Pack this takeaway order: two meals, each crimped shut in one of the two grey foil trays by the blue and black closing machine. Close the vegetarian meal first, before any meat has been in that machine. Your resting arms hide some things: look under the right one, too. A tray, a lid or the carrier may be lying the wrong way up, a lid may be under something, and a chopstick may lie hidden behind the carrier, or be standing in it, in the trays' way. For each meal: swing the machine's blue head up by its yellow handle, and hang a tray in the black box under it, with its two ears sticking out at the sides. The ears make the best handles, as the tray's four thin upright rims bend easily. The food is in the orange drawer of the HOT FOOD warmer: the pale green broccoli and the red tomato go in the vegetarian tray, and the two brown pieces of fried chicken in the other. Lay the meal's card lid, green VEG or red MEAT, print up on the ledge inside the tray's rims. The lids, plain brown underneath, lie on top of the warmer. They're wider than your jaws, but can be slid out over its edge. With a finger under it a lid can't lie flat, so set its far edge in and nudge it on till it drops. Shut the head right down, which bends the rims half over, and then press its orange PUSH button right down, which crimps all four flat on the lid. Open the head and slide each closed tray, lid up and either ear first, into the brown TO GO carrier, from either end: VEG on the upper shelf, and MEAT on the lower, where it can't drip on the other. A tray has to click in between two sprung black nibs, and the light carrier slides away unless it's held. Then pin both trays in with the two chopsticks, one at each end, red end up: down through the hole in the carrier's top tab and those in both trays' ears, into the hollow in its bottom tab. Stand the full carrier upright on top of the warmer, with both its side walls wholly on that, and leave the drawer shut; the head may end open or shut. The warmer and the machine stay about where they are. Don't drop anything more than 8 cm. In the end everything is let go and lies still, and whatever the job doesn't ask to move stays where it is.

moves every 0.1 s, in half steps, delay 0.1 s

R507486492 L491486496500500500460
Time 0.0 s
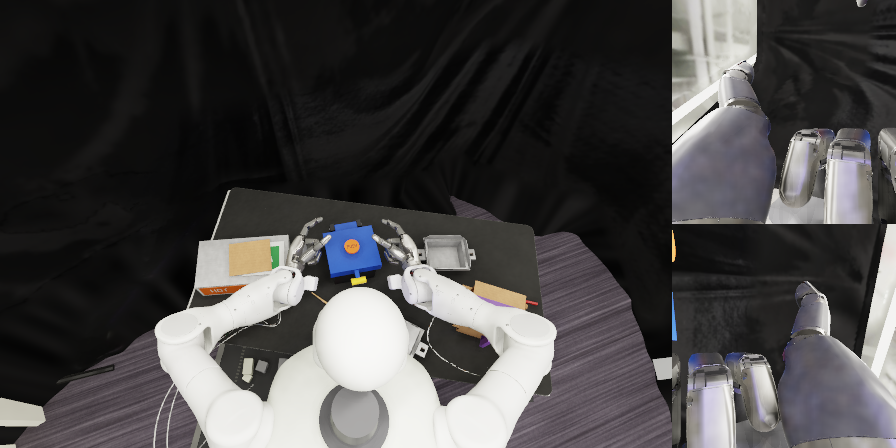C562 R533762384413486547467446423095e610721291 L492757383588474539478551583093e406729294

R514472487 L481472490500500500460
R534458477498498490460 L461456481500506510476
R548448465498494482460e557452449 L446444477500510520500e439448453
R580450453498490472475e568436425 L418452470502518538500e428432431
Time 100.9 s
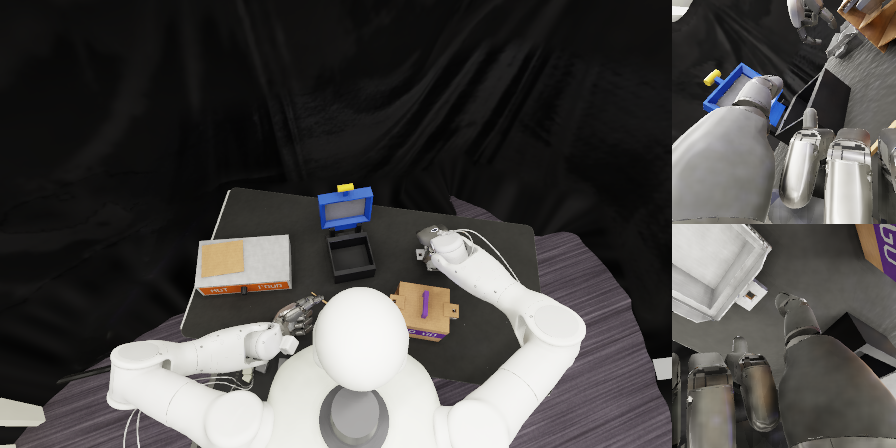C562 R574786380511599500500500400054e614705292 L485779335590477537512594531038e389718275

R497548513498498492500 L434512499458470464500
R503526505 L434512497457470462500
R498506500 L432512498459470462500
L434510497459470462500
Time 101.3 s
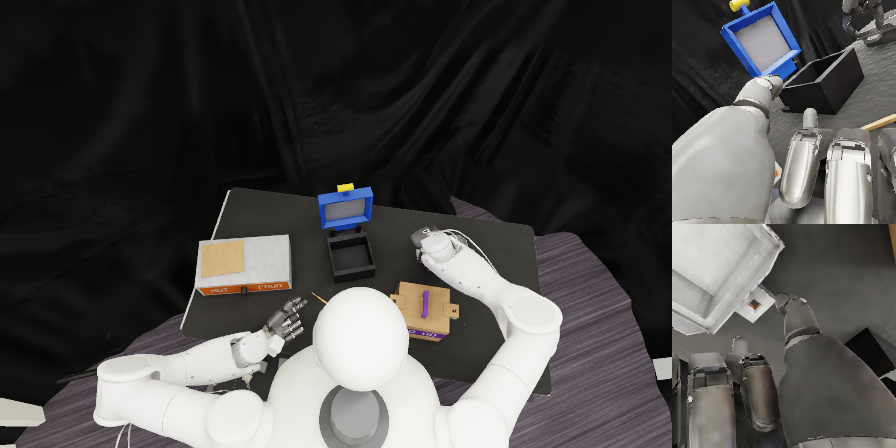C562 R573794383517599499501499400054e608709298 L470781334571470564534594506038e385716267

L434510499459470462500
L433510500460470463500
L432510498460470463500
L434510497459470462500
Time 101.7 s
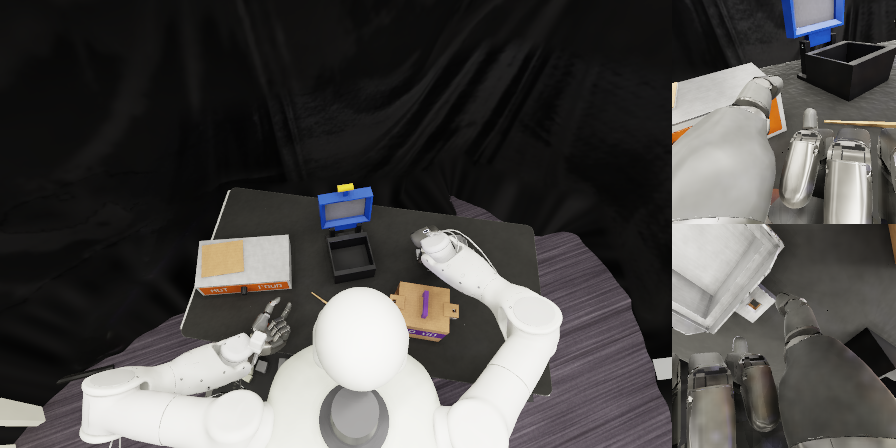C562 R573794383517599499501499400054e608709298 L456784334546477586560579489038e383711260

L434510497459470462500
L434512499459470462500
L435512501460470463500
L436512505460470463500
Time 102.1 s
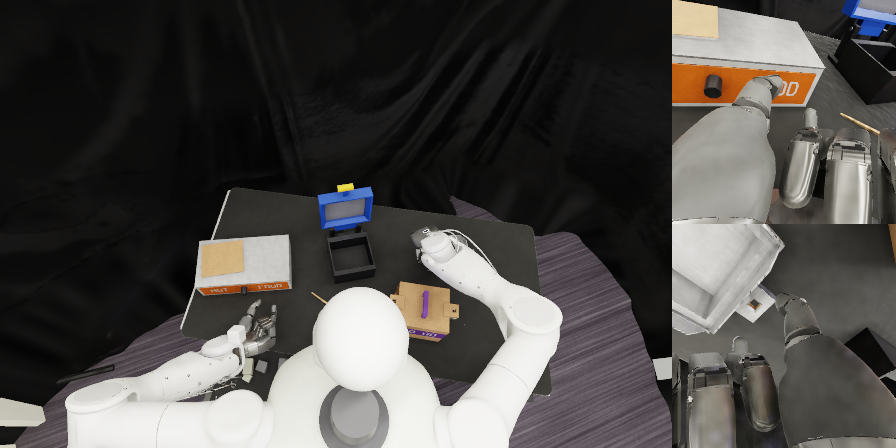C562 R573794383517599500501499400054e608709298 L442787334520497598583553484038e382707253

L438512507459470462500
L443514512459470462500
L444516516460470463500
L454518524462472465500
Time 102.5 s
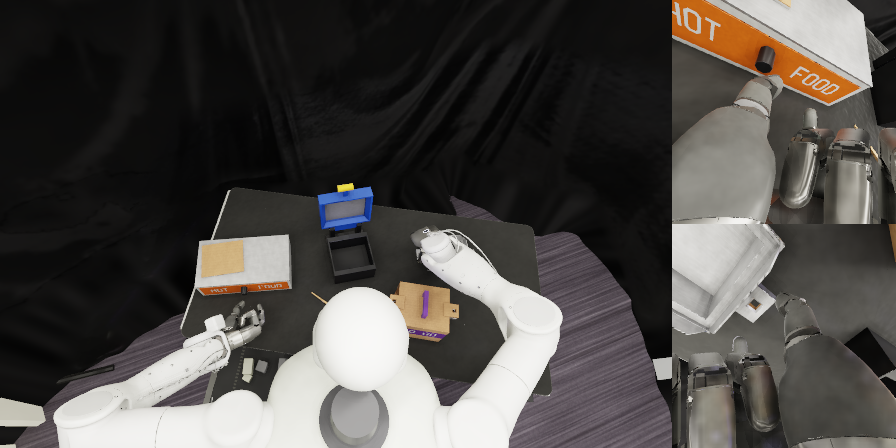C562 R573794383517599500501499400054e608709298 L429790335501526597597523493038e381704249

L463520530464474467500
L480518531475480477500
L491514526483488485500
L497508515492494491500
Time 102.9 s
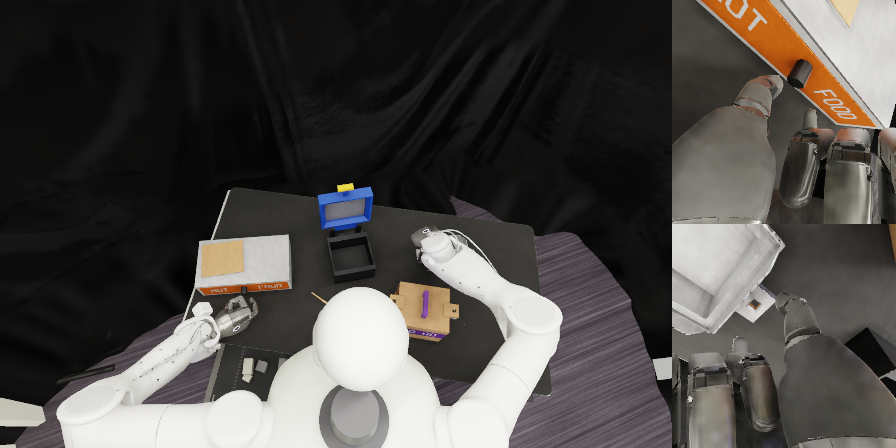C562 R573794383517599500501499400054e608709298 L423795342493549587600501507038e381705252

L499502504
hold
hold
hold
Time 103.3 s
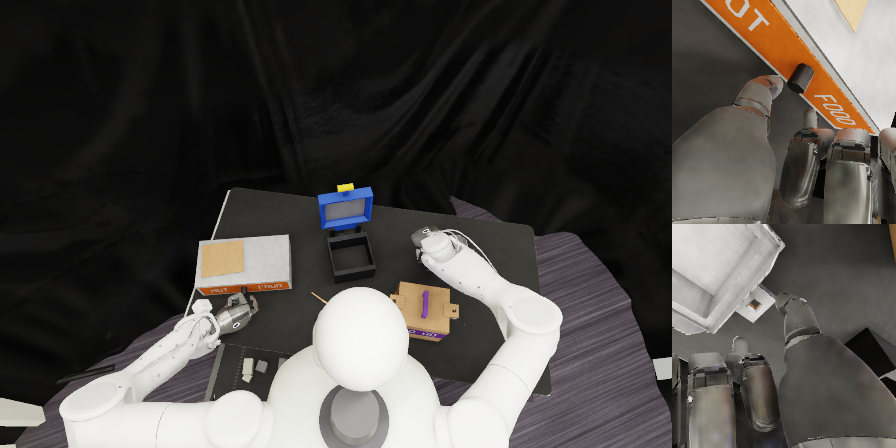C562 R573794383517599500501499400054e608709298 L423795342493549587600500508038e382706254

R504518499 L499508513
R506534499 L497514527
R504538497 L500516529
R504536499 L501514526
R502522500500498500460 L501508516500500500473
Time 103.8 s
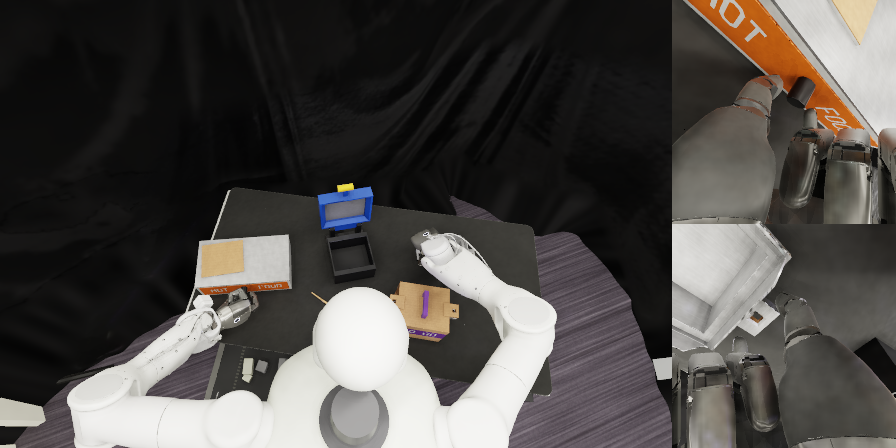C562 R575800383517599500501500400054e607711298 L422798347492549587600500508038e382708257

R500506498500498500460 L501502504500500500473
R500500498500500500466 L500500500500500500490
R500502498500500500466 L500500502500500500495
R500502500500500500466 L500500502500500500495
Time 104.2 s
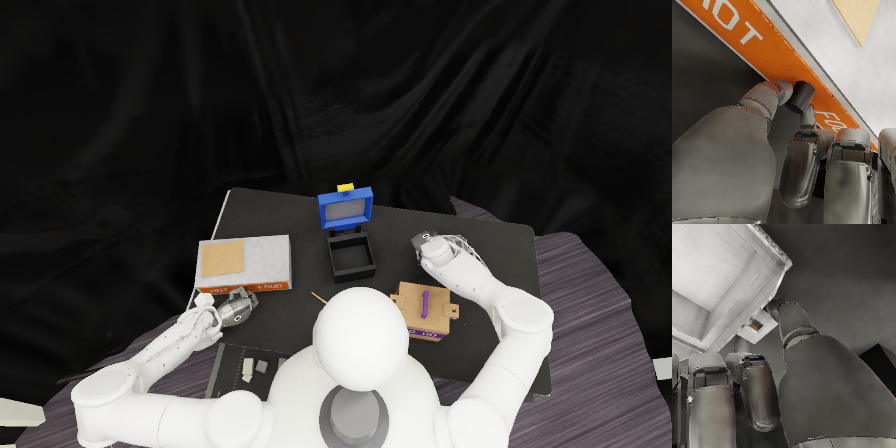C562 R575802383517598500502500400037e606712298 L422798348493549587600500508018e382709259

L500500500500500500495
L500500500500500500504
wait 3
R500482498 L501498484
R500466498 L503498465
R500440502 L503500446
R498422502 L505500434
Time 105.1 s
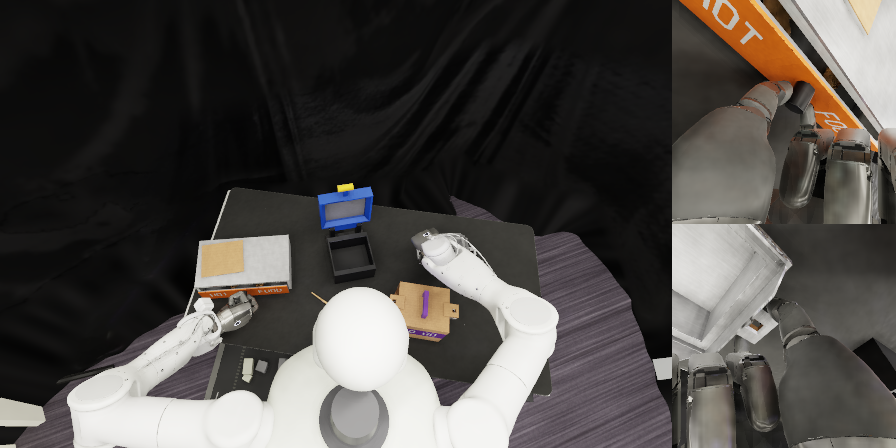C562 R574797383517599500502500400037e608710298 L423798343493549587600500508018e382707256

R478424504500496502490 L506498429
R456436503500494502490 L506498429
R419454505501490506490 L504500432
R393464506502488508490 L505498434
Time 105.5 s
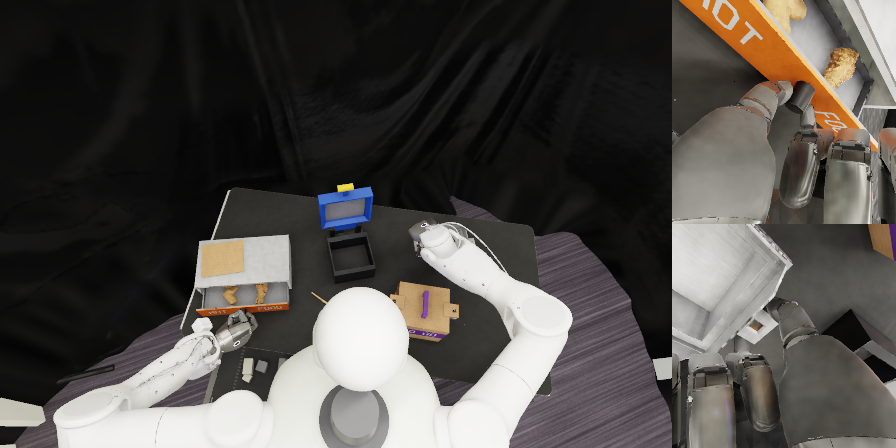C562 R567783383516599501506500400037e609704298 L424798328493549587600500508018e381703248

R374476504502486510490 L504498450
R366484505504486511490 L503498467
R362486502506488509490 L501500484500500500522
R363484498506490507490 L499500496500500500522
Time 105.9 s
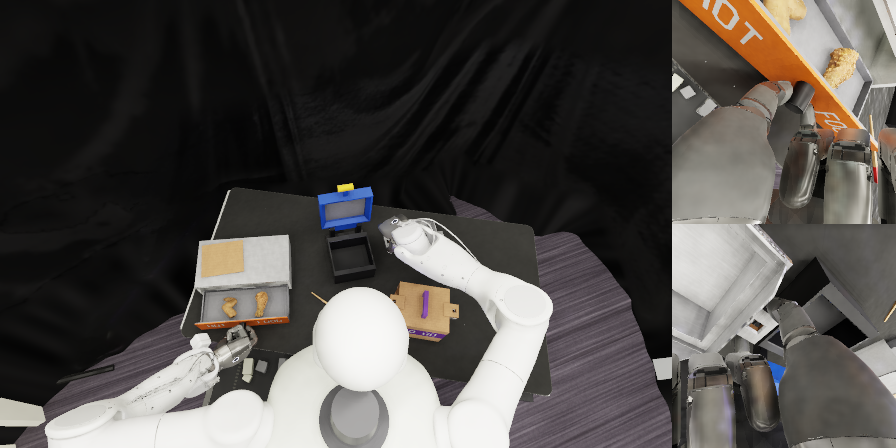C562 R540778384508600505515503401037e599705305 L424798319493550587600500508020e381700243

R363480490502492502490e427494540 L500498500500500500513
R365476481499496496490e414488540
R370476474498498490490
R371480470497500486490
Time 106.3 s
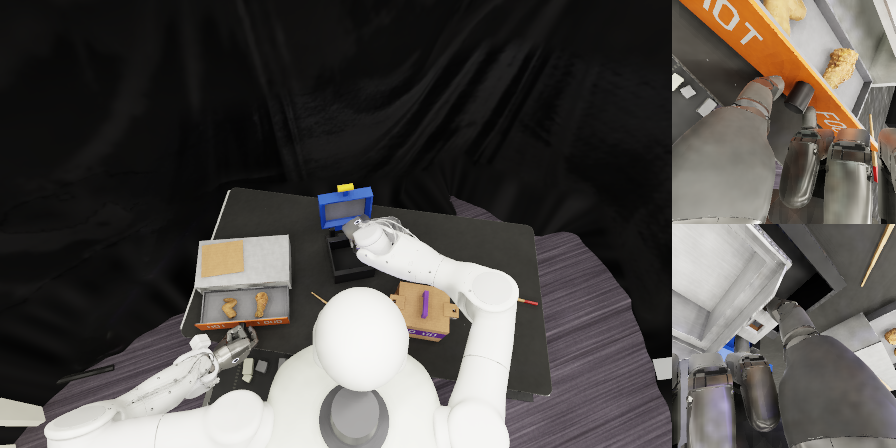C562 R512774382508599506519504402037e583705312 L424798318492550587600500508034e381700242

R396498473496500489490
R422518478496500491490
R456534487498500492490
R478540490e467508501
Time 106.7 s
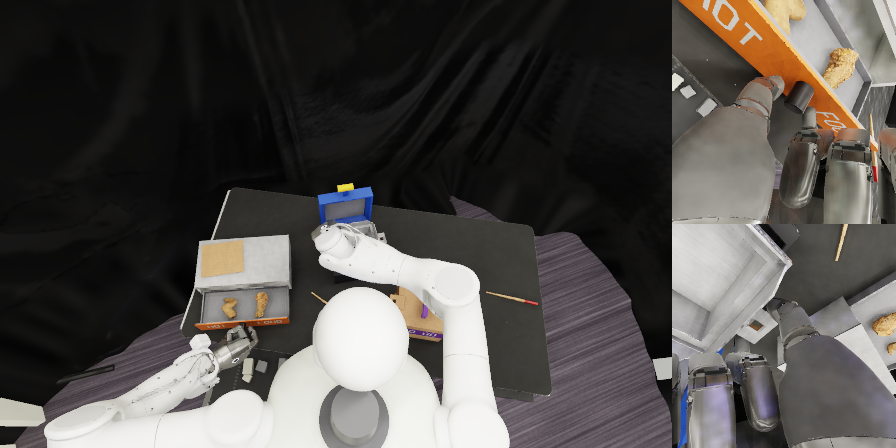C562 R492775377516599504519500402037e566706316 L424798318493550587600500508034e381700242

R493524497e486500501
R498504498
hold
hold
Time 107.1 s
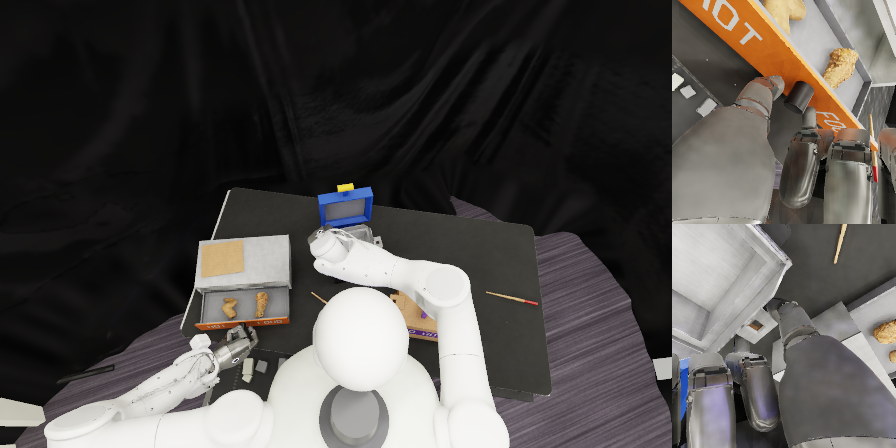C562 R490779376517598503519500402037e562708316 L424798318493550587600500508034e381700242

R500514502 L501494487
R498530502 L501486477
R498544498 L500484471
R500552498 L502486471
R500540500 L501492484
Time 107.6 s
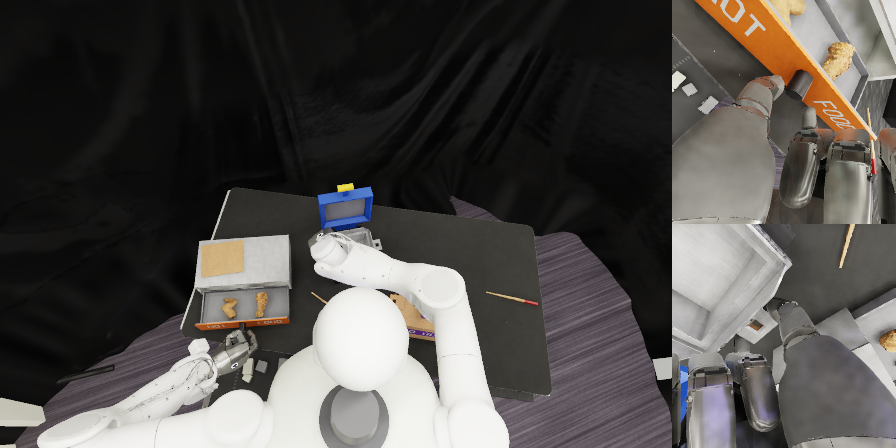C562 R490786376517598504519500402037e560710316 L425795314493550587600500508034e382697238

R498526500 L499498496
R498512500500500500523
R500504498500500500523
R500500500500500500520
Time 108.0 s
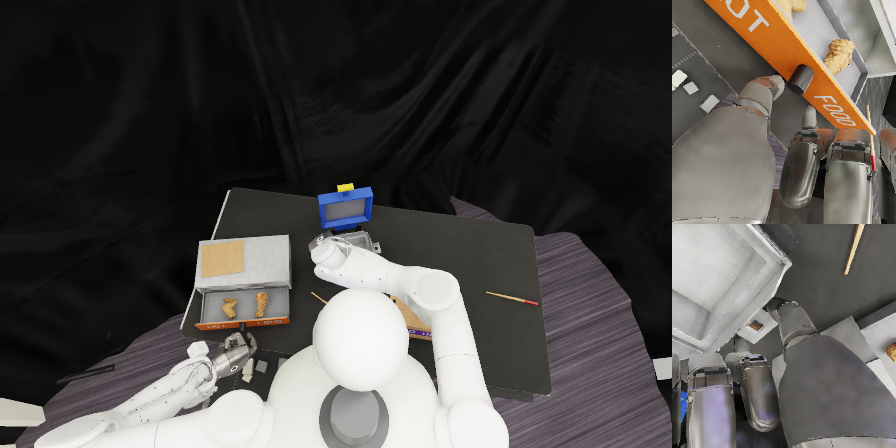C562 R490791376517598503519500402044e559713315 L425795312492550586600501508034e382696237

hold
hold
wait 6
R498480498
R494460499
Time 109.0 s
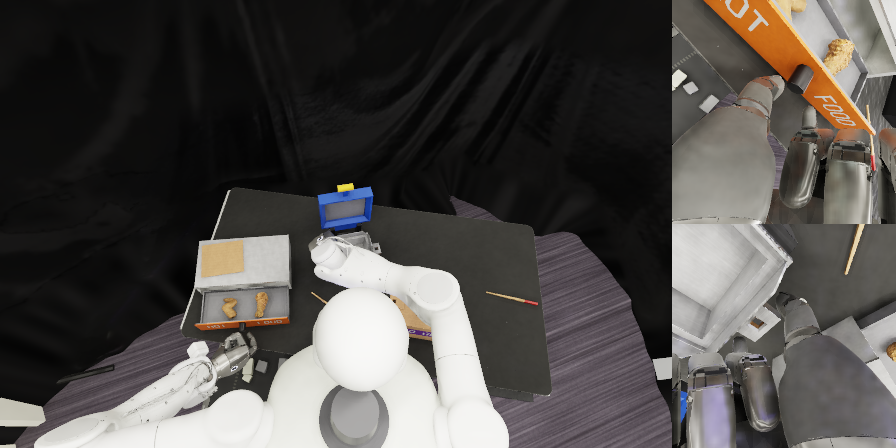C562 R490790376517598503519500402054e559712315 L425795312493550587600500508034e382696237

R496442499498498500500
R499430496495496503500
R527440492489490506500
R552454487483482508500
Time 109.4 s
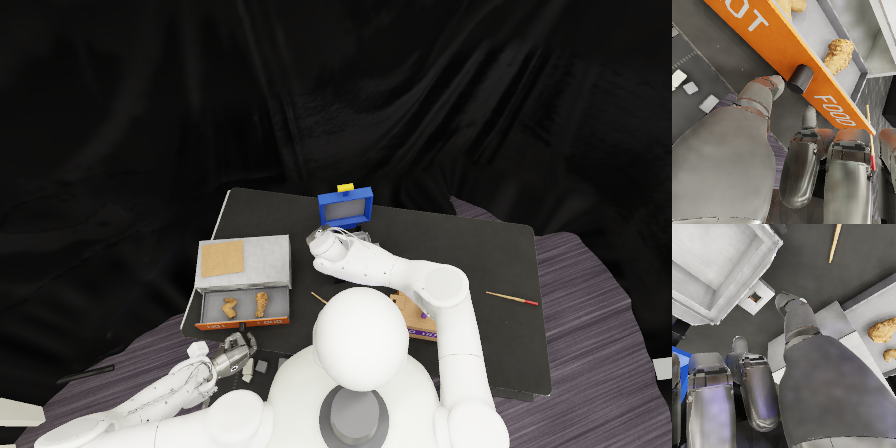C562 R490778375515599501523497403054e564706316 L425795312493550587600500508034e382696237

R589474477477480509500
R610488467473480510500
R617494453477490505500e602466471
R611492442480498502500e595468464
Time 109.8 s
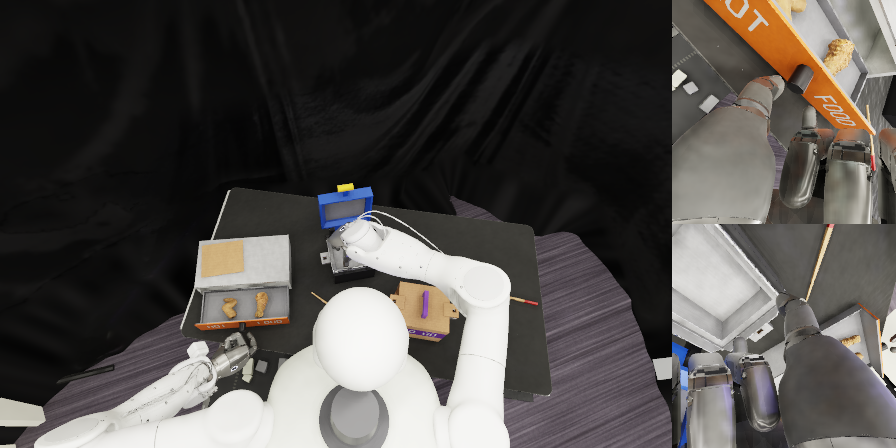C562 R508773368510598485537483409054e583699313 L425795312493550587600500508034e382696237

R608490432480508500500
R611488424479514498500
R605488425481516496500
R597488429481516496500
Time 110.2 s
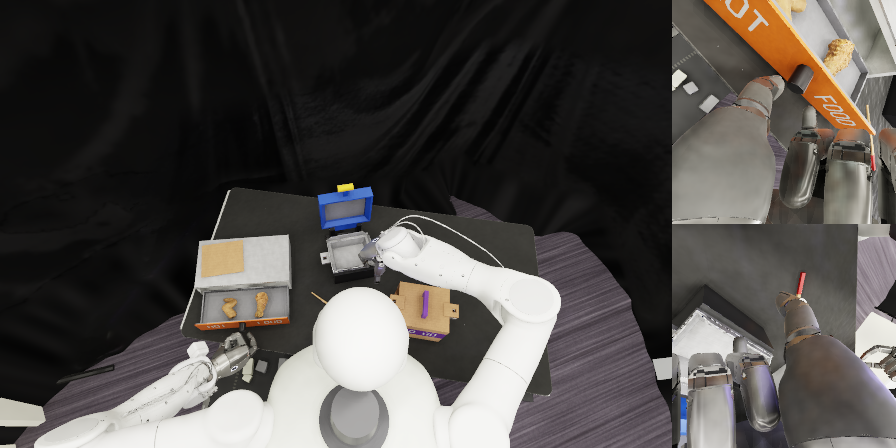C562 R534771351509594468530467411054e604694302 L425795312493550587600500508034e382696237

R571492448484510499500
R546494468488506500500
R521498483494504499500
R505500497e500490500
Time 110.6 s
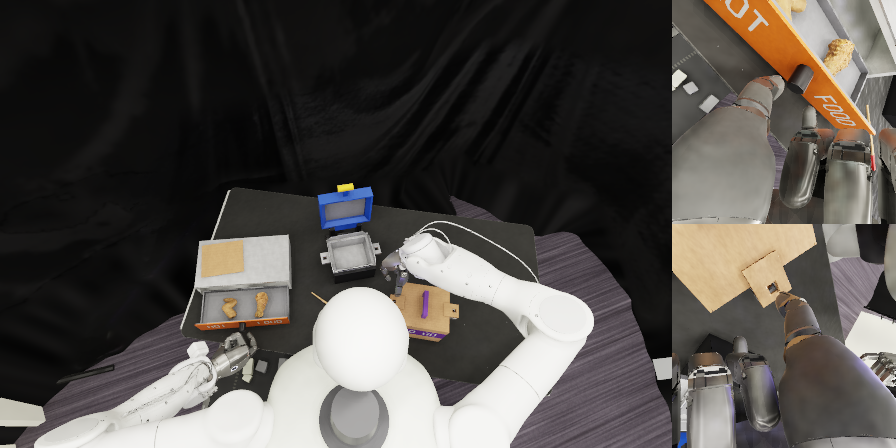C562 R544769343508591459526459413054e612693295 L425795312493550587600500508034e382696237

Re496490503
hold
hold
hold
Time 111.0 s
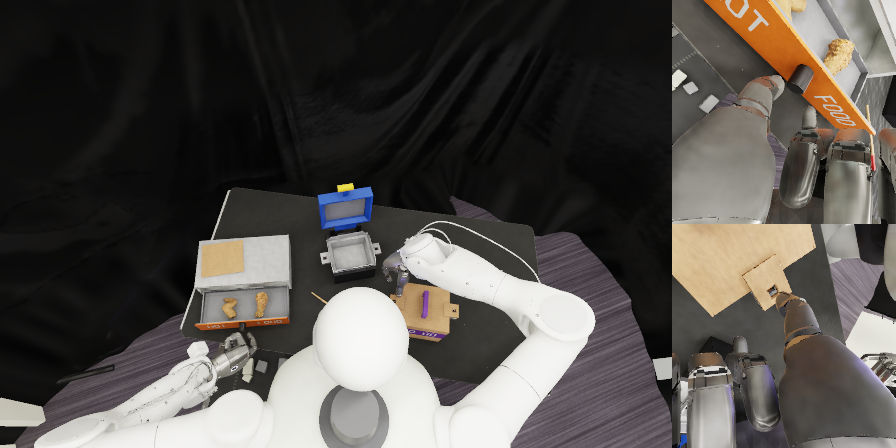C562 R545769343508591459525458413054e612691295 L425795312493550587600500508034e382696237

L500498500505508505533
L502496500512514508533
L503492504520524516517
L505488505523532524500
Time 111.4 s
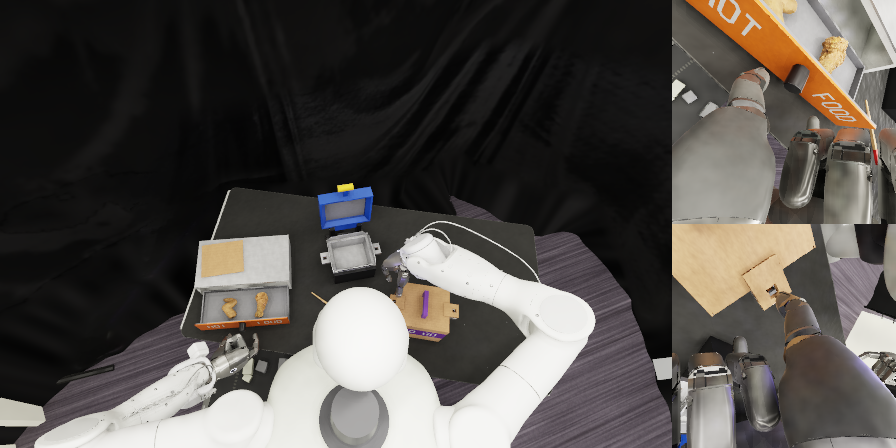C562 R545769343508591459525458413054e612691295 L425794312498543590600505500065e382696237

L510478508529534531500
L513472512532536538500
L513470514533538540500
L513470514533538540500
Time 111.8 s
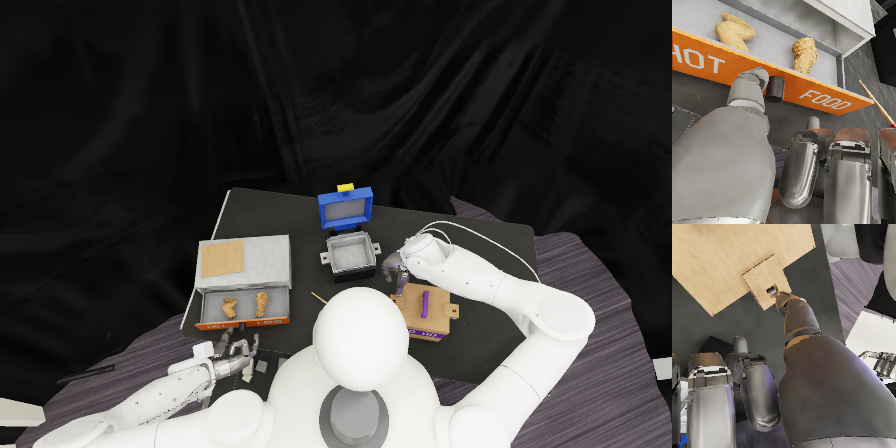C562 R545769343508591459525458413054e612691295 L428789314515524596592532478066e382695236

L513470514533536540500
L513468514533536540500
L513468514535538540500
L513470514535538540500
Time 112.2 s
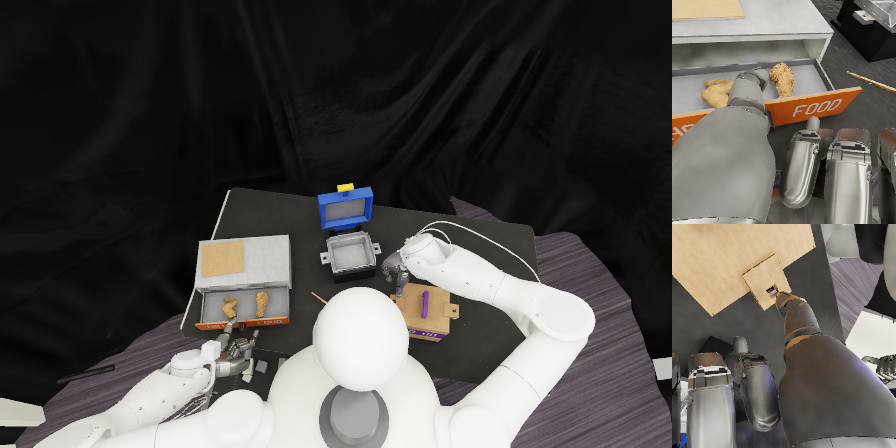C562 R545769343508591459525458413054e612691295 L431783317538508592569565466066e383694234

L513472514535538540500
L513472514534538538500
L513474514532540536500
L511476514532542536500
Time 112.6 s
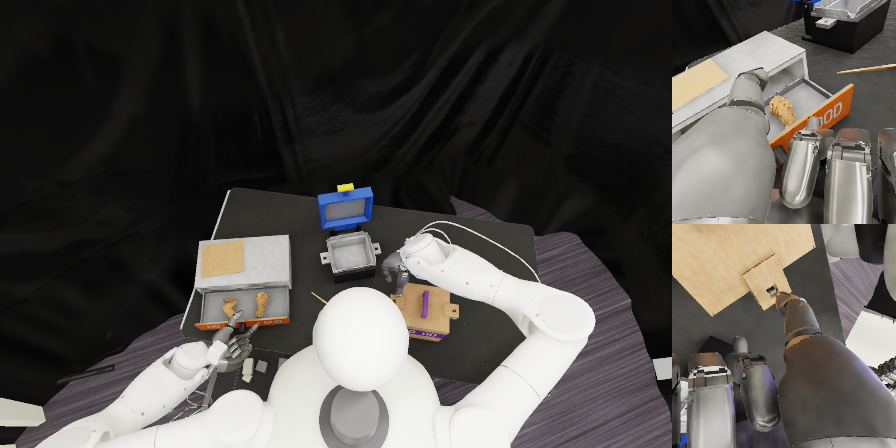C562 R545769343508591459525458413054e612691295 L434777319563500578536589471066e383693233

L511480512532544534500
L511484512531544532500
L508486511531546530500
L508488511531548530500e497500523
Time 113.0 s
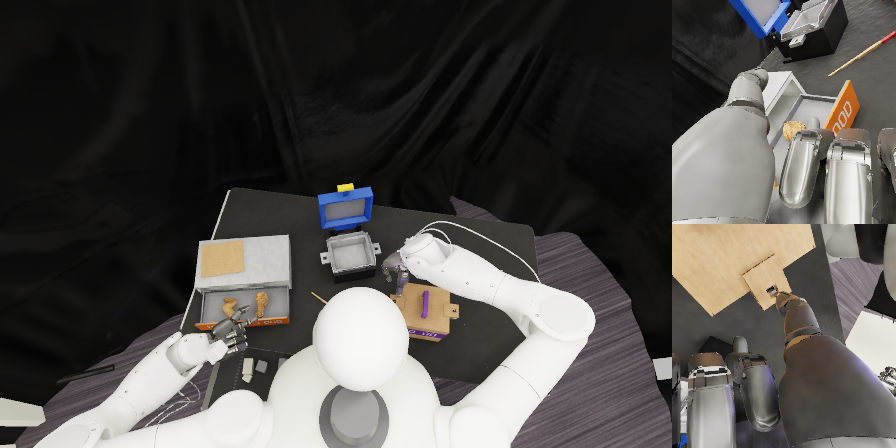C562 R545769343508591459525458413054e612691295 L437773322585504553504599487066e383694235

L506494511528550529500e496502527
L506498509527550529500
L504498511525550530500
L502500512525552530500
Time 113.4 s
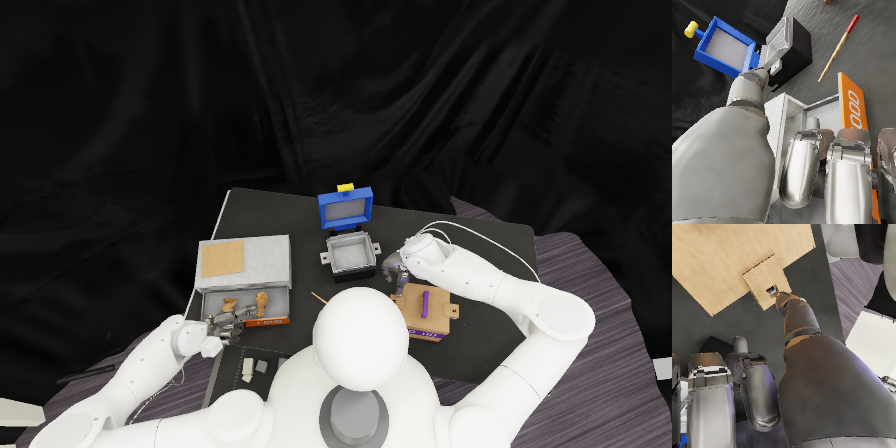C562 R545769343508591459525458413054e612691295 L438772324597517520481598511066e382695240

L503502514525552530500
L501502514525552530500
L501502514525552530500
L499504516525550530500
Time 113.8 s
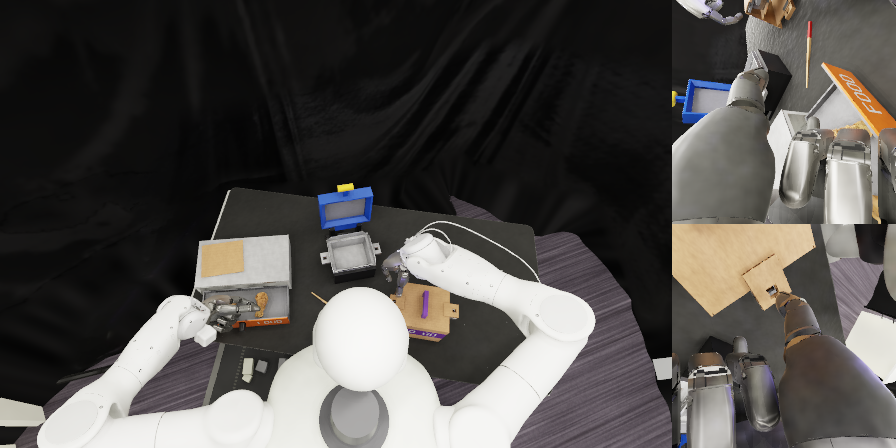C562 R545769343508591459525458413054e612691295 L438773326591538486470587539066e381699246

L500506518525550532500
L500504518525552532500
L498504519525550530500
L496504521525550530500
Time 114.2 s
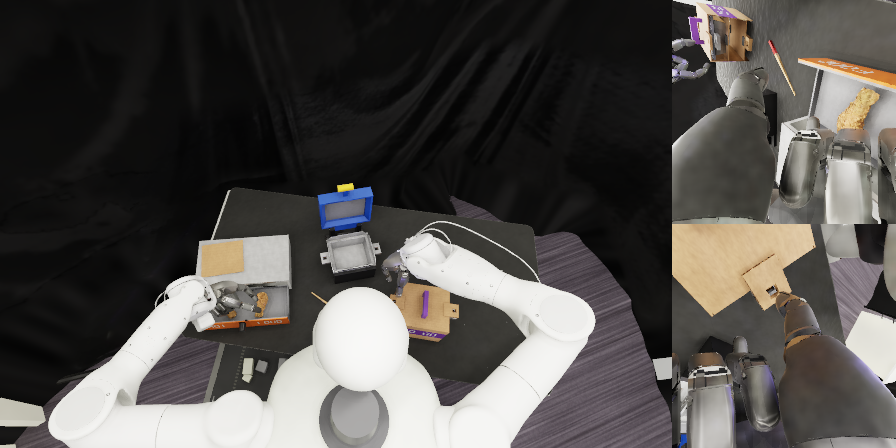C562 R545769343508591459525458413055e612691295 L437774329569563464471570565066e381703253

L497504523527550531500
L499506523529550531500
L498506521528550529500
L498506521528548529500
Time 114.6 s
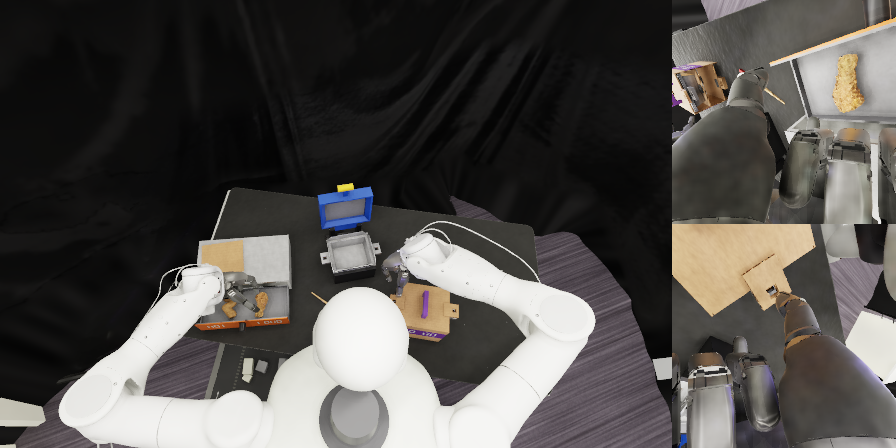C562 R545769343508591459525458413055e612691295 L436776334536584459486549586066e382706259

L499508523530548528500
L496512521530548528500
L496514521532548528500
L498516521534548526500
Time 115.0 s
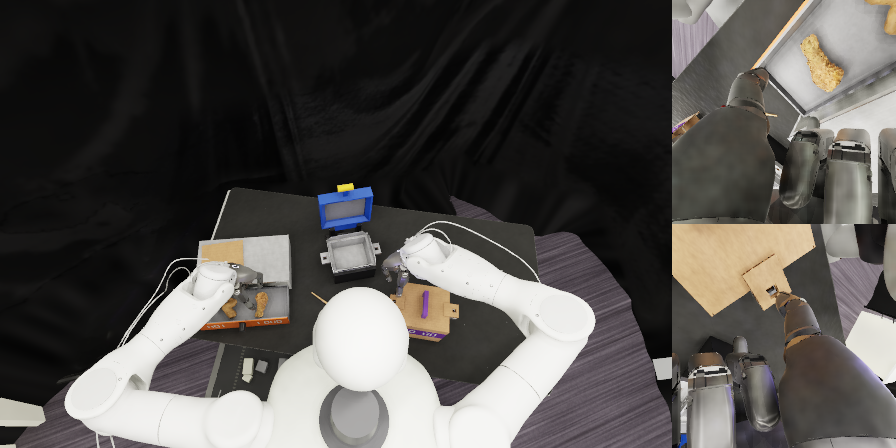C562 R545769343508591459525458413055e612691295 L435778339502596473511527596066e383708262

L498520519532548526500
L497524515532548524500
L499530513531544520500
L498532509528538519500
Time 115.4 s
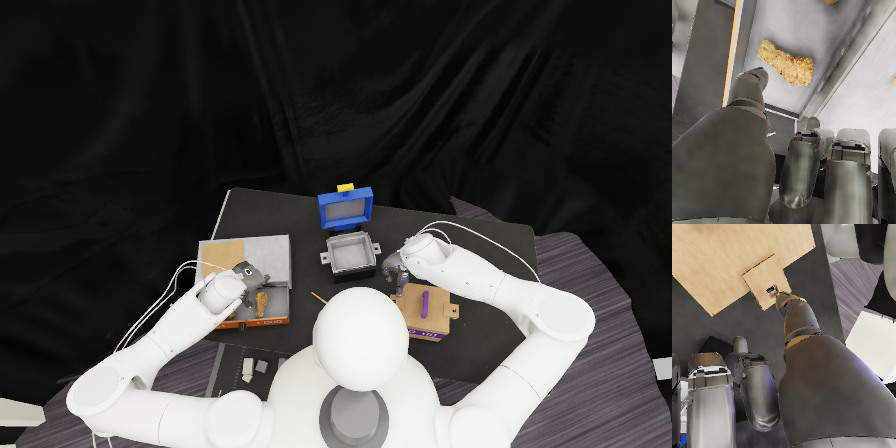C562 R545769343508591459525458413055e612691295 L434783343479598501542508591066e383708262

L499528504521528514500
L500524500514520507500
L500512500507510503500
hold
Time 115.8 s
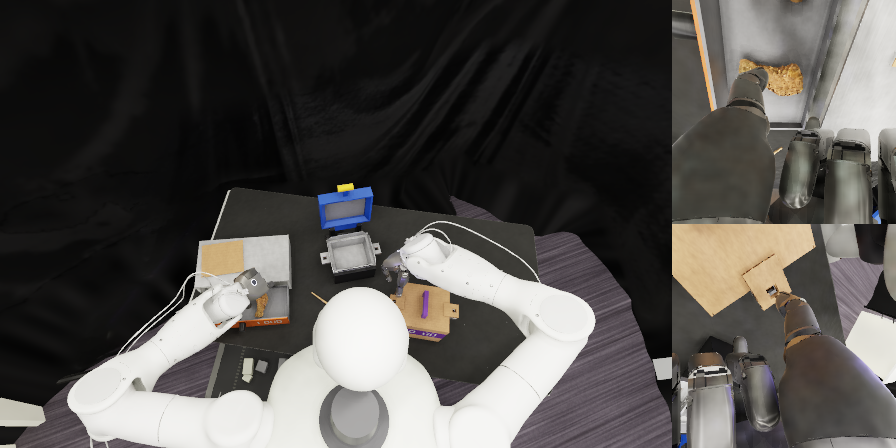C562 R545769343508591459525458413055e612691295 L434789344472594520558500582066e383709261

hold
hold
L500516500
L500532498
L500540498
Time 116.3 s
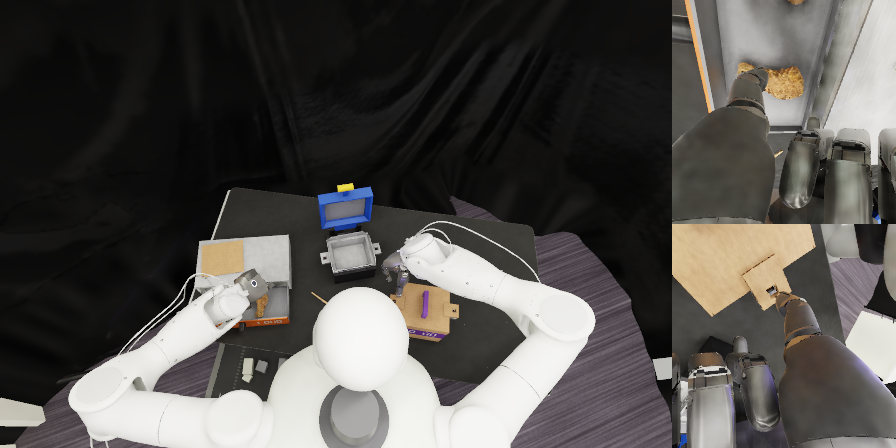C562 R545769343508591459525458413055e612691295 L433791344472594520558500581066e383709262

L500542498
L502540498
L502536500
L500532500
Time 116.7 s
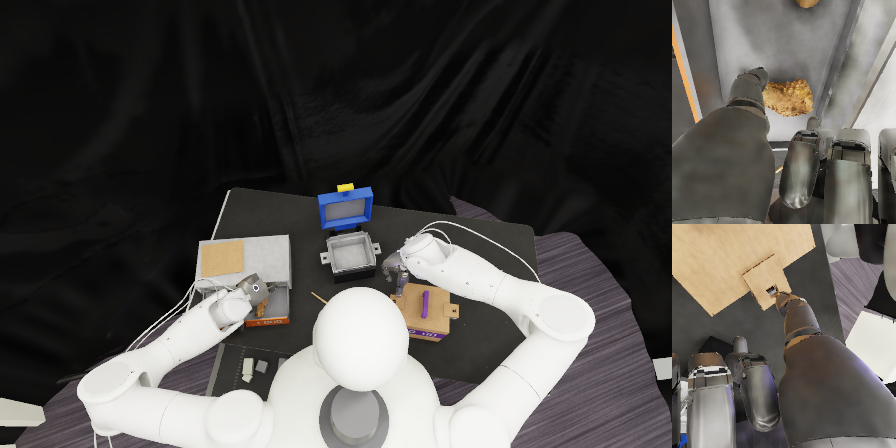C562 R545769343508591459525458413055e612691295 L433799344472594520558500581066e384712264

L500530500
L502516500498500500460
L502504500498500500460e502494510
L502500500500500500460
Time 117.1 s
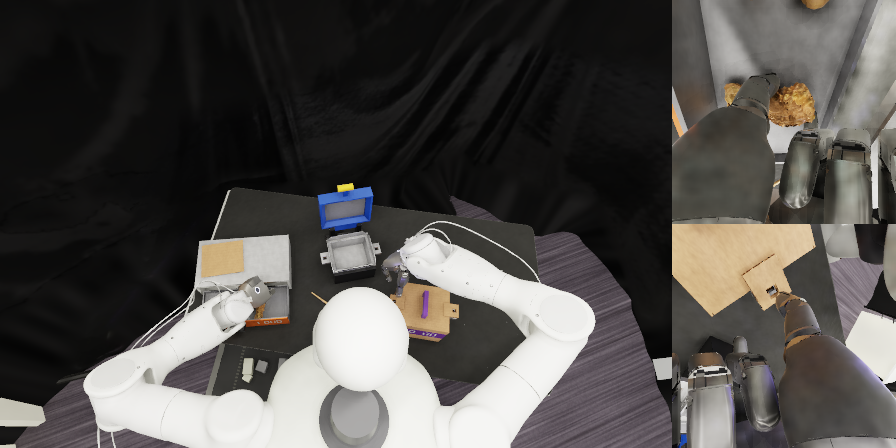C562 R545769343508591459525458413055e612691295 L433804343472594519558501581036e385714266

L500498502502500500474
L502500500500500500475
L500500500500500500475
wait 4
L500480500
L500460500
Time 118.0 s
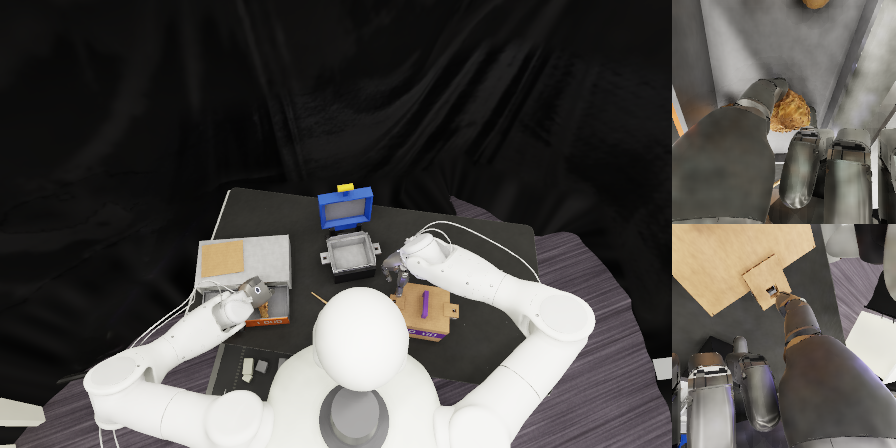C562 R545769343508591459525458413055e612691295 L433803343472594520558500581028e385712266

L500434500
L500416500
L503416505
L508422507500502500490
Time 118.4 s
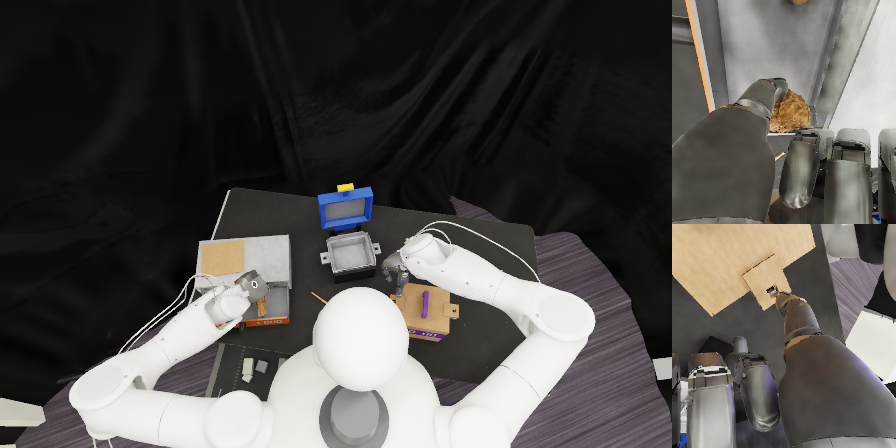C562 R545769343508591459525458413055e612691295 L434789344472594520558500581028e383708262

L530438518498506500490
L549452531498506500490
L579468547498508498490
L600478559498510498490
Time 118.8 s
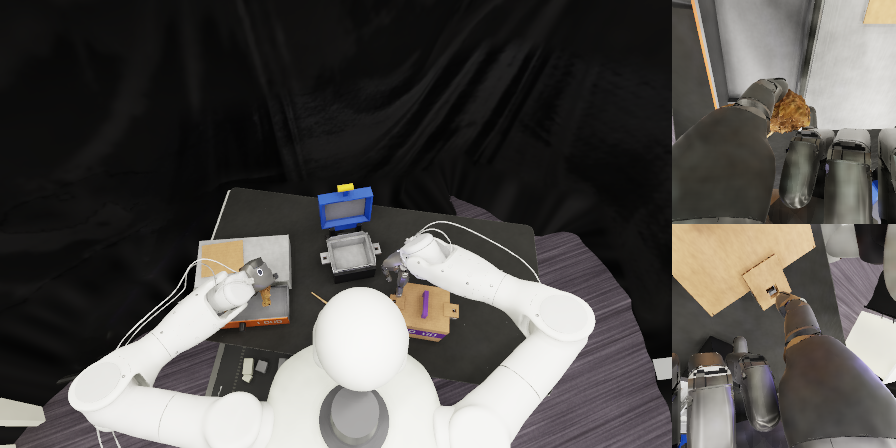C562 R545769343508591459525458413055e612691295 L442777349472594520561501579028e385708267

L613486562498512498490e550504612
L615492564498512498490e561496614
L614490568500514500490
L617494563500516500490
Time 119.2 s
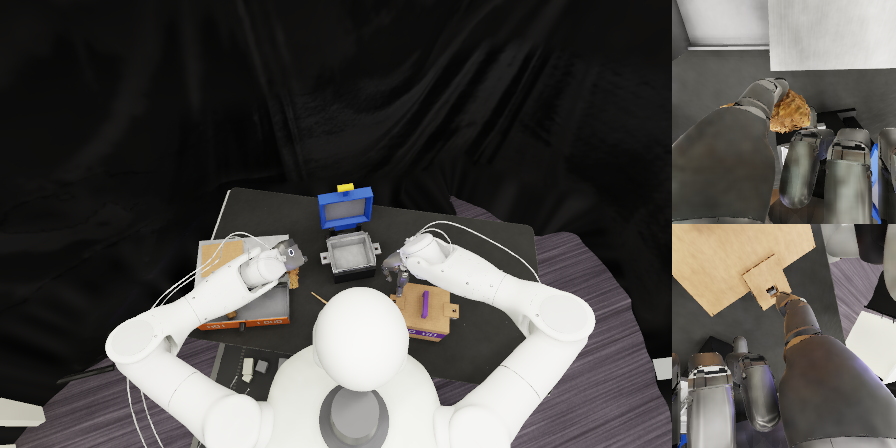C562 R545769343508591459525458413055e612691295 L467774365475594521569502573028e398709292

L619494563502516500490
L617494561502516500490e595480582
L615500560502516500490e601474573
L608502559504516499490
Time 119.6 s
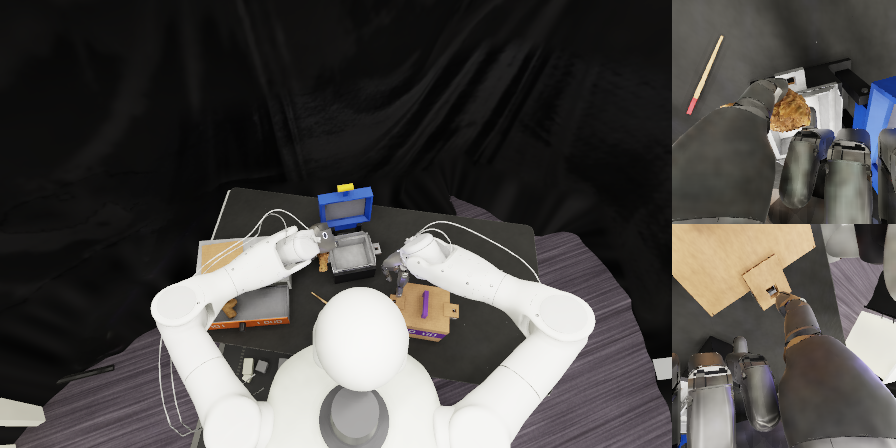C562 R545769343508591459525458413055e612691295 L489774377477594524575501566028e414709307

L586522541502514500490
L564538532500512500490
L538544517500508500490e553500518
L519544504500506500490e533496511
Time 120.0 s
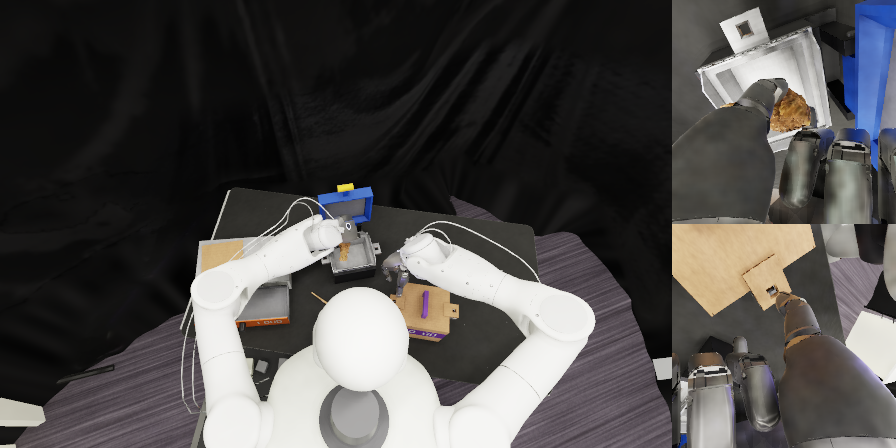C562 R545769343508591459525458413055e612691295 L505780386480594528581500558028e431710316

L505522503
L504506499
hold
hold
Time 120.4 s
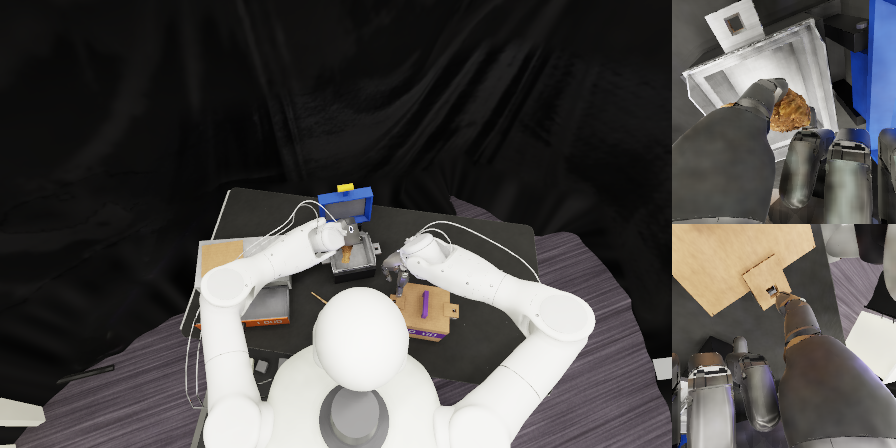C562 R545769343508591459525458413055e612691295 L506783386480594528582500557028e434709317

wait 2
L500498502500508500490
L499496504500516500490
L495494507500522502490
L496494509500528502490
L497504507500520500490e515478505
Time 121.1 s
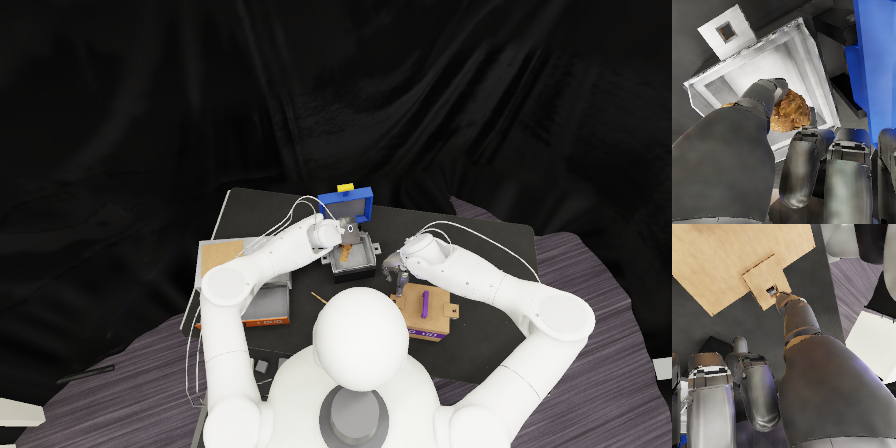C562 R545769343508591459525458413055e612691295 L506782387484594530589500546028e435708317

L498516502500510500490e515482505
L500530502
L500546500
L500542500
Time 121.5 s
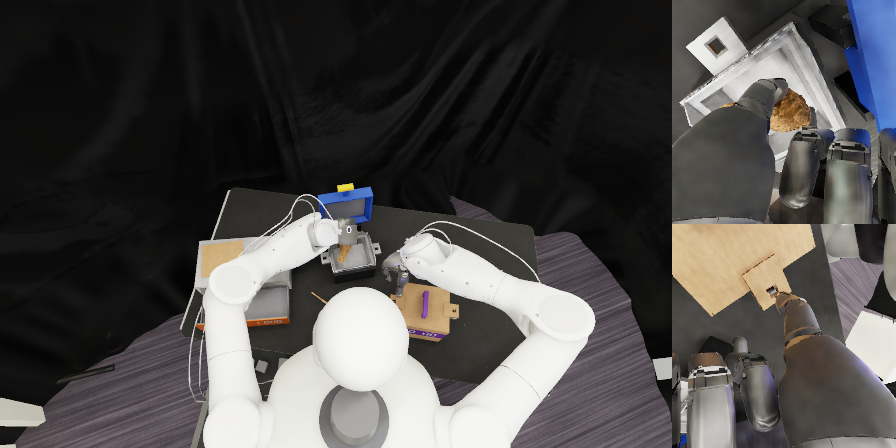C562 R545769343508591459525458413055e612691295 L505787388486594531592500539028e438707318

L502532500
L500516500500500500516e511496502
L500504498500500500516e507488503
L500498502502500500515
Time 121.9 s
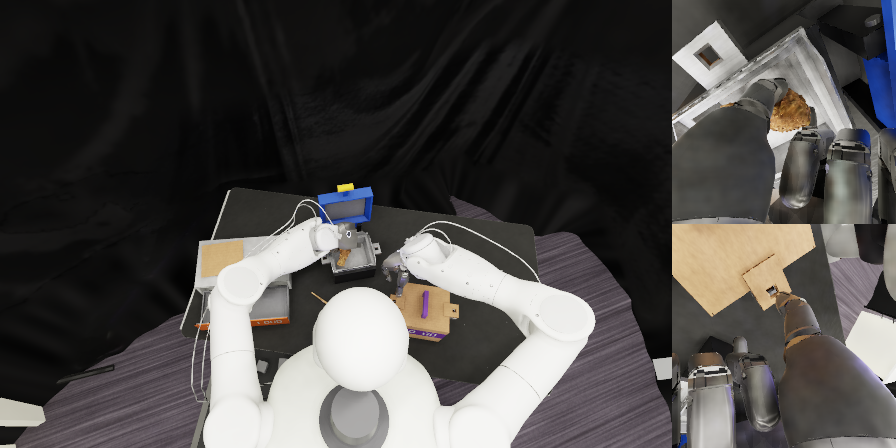C562 R545769343508591459525458413055e612691295 L505793388486594531592500539032e440710318

hold
hold
hold
hold
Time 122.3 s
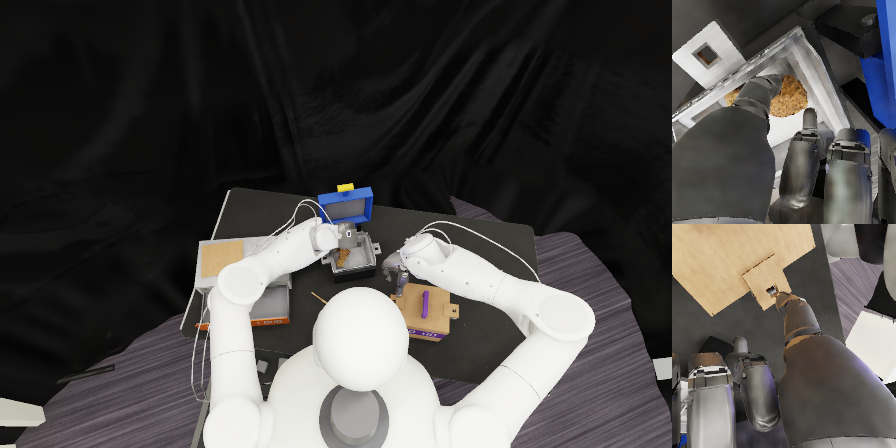C562 R545769343508591459525458413055e612691295 L506792388487594532592500539039e440709318

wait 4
L500480500
L500460500
L498434500500498500529
L498418500498498500529
